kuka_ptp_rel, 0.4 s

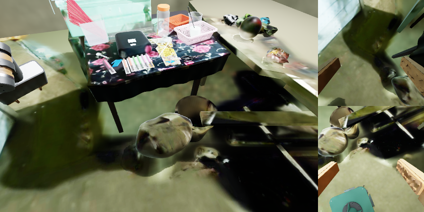R joints 98 89 66 144 147 28 -142, 448 -477 161, 48 -10 -87, -35 -93 -8, 72. L joints -78 65 59 -101 -85 63 -121, 734 472 147, 34 46 -82, 80 -59 0, 72. Base. Head 0 52. Camera 341 -4 545, 64 0 -76, 0 -100 0

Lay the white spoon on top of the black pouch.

SET_base({forward 20.0, left -5.6, turn_left 0.04})
